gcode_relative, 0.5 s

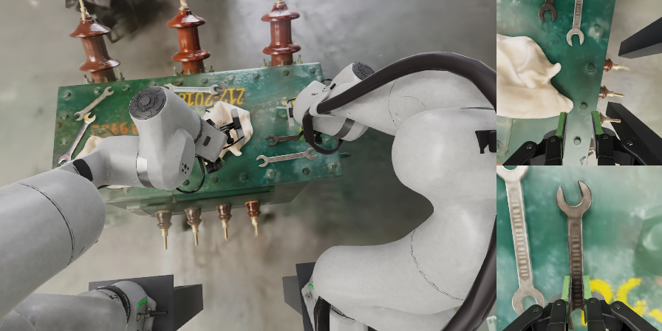R 476 -276 19, -1 27 -96, 100 4 0, 17. L 369 -1 169, 6 -26 -96, -98 -22 0, 33. Camera 62 -59 966, 32 -3 -95, -8 -100 0

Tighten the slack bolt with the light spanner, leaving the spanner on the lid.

T1 G91 G1 X0.1 Y-0.3 Z0.1 A0.0 B-0.2 C-0.1 S0.0
T2 G91 G1 X0.2 Y1.4 Z0.5 A0.0 B0.0 C0.0 S33.4
